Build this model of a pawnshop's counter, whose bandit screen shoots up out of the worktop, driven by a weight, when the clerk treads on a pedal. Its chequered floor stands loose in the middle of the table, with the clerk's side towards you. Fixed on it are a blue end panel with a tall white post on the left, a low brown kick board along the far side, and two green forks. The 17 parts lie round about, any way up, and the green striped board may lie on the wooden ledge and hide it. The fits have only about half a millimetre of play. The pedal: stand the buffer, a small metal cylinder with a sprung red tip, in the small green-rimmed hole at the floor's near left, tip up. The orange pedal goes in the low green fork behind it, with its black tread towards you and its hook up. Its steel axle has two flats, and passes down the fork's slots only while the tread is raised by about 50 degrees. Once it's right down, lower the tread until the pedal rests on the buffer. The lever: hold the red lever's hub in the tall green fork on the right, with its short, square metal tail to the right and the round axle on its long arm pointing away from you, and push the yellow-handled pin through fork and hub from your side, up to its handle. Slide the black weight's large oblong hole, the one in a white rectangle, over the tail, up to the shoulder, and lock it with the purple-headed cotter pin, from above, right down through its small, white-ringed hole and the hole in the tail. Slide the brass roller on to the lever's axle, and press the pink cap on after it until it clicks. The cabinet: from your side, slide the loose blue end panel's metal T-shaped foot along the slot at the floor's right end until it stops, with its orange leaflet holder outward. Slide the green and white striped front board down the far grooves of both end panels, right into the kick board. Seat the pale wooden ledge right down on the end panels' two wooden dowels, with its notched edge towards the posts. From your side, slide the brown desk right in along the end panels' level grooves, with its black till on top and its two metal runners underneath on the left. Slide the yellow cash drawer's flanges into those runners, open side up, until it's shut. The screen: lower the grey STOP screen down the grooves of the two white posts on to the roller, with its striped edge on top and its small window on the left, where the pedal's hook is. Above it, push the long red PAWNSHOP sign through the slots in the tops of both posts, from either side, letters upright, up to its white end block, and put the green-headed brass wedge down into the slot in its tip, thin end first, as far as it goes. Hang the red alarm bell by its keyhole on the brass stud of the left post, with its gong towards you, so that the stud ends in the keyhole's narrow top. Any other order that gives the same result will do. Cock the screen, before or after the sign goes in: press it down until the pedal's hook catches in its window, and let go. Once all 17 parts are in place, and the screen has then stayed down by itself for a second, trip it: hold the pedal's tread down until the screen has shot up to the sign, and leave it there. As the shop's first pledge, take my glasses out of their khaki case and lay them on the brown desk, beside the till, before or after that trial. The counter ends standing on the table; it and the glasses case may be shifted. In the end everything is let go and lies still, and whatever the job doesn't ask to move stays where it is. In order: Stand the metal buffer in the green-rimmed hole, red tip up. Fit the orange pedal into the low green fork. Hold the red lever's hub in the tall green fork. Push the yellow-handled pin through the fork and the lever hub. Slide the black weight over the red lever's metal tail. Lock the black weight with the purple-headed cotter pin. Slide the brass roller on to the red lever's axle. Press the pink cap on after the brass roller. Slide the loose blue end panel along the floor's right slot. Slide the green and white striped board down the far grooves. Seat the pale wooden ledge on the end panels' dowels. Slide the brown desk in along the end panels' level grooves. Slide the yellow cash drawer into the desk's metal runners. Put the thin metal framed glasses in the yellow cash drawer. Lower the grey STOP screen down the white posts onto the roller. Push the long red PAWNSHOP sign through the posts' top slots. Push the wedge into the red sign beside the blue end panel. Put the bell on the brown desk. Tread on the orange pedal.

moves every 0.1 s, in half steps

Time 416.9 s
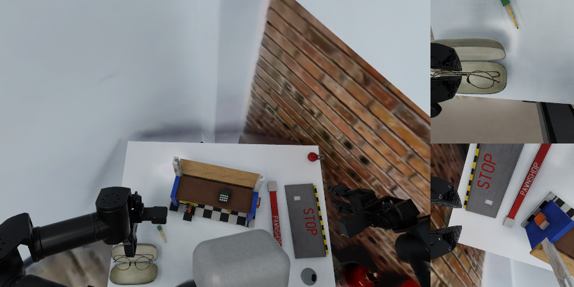C566 R601760319470586540466451580028e639706209 L438787275500587450503450413005e387695260

L554434558506506498500
L563438568508508497500
L568442573508508497500
L561454568506506500500
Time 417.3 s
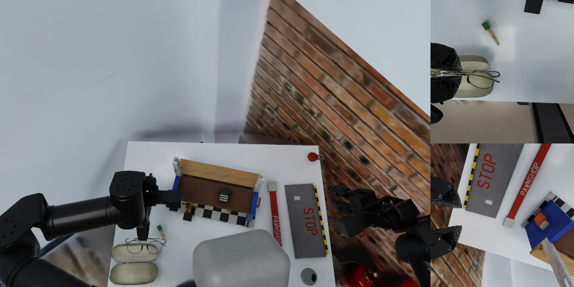C566 R601760319470586540466451580028e639706209 L450775287499589453499453411005e393693272

L553464560506506500500
L548468553504506498500
L548472553504506498500
L550474554506506498500e546468553
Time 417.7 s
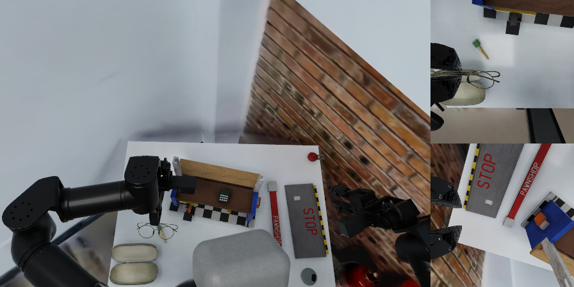C566 R601760319470586540466451580028e639706209 L460769297499590456495456410005e401691282

L552476552506506500500e548464551
L548478559506506502500
L550484554504506500500
L550486552504504498500
